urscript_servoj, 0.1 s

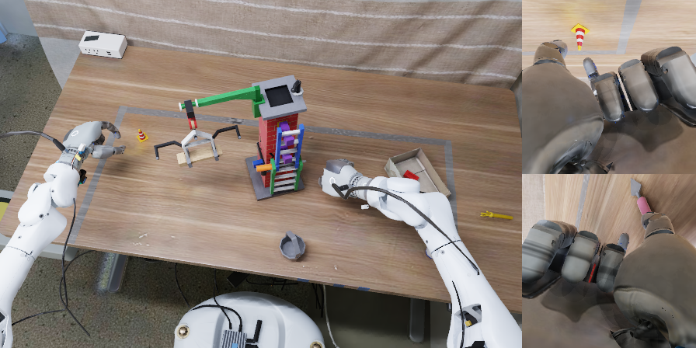R joints -23 -54 -41 -91 -99 42 -8, 611 -215 51, 64 -25 -72, -37 -93 0, 27, tips -49 -144 233, -47 -179 234, -20 -143 134, 1 -143 131, 21 -149 124. L joints 52 56 14 -90 13 13 -4, 636 406 96, 31 -29 -90, 82 56 11, 27, tips -65 147 219, -64 182 219, -32 149 122, -11 151 120, 9 156 112. Camera 32 -62 1116, 47 6 -88, 12 -99 0
servoj([-0.4014, -0.9477, -0.7191, -1.5940, -1.7308, 0.7392, -0.1424]) # right
rq_move(183) # right
set_thumb([-0.049, -0.144, 0.233]) # right
set_index([-0.047, -0.179, 0.234]) # right
set_middle([-0.020, -0.143, 0.134]) # right
set_ring([0.001, -0.143, 0.131]) # right
set_little([0.021, -0.149, 0.124]) # right
servoj([0.9119, 0.9706, 0.2416, -1.5737, 0.2194, 0.2341, -0.0716]) # left
rq_move(183) # left
set_thumb([-0.065, 0.147, 0.219]) # left
set_index([-0.064, 0.182, 0.219]) # left
set_middle([-0.032, 0.149, 0.122]) # left
set_ring([-0.011, 0.151, 0.120]) # left
set_little([0.009, 0.156, 0.112]) # left

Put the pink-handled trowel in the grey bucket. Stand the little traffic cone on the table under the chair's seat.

rq_move(184) # right
set_middle([-0.020, -0.142, 0.135]) # right
servoj([0.8032, 0.8964, 0.3000, -1.4647, 0.2315, 0.2270, -0.0764]) # left
rq_move(176) # left
set_thumb([-0.065, 0.148, 0.218]) # left
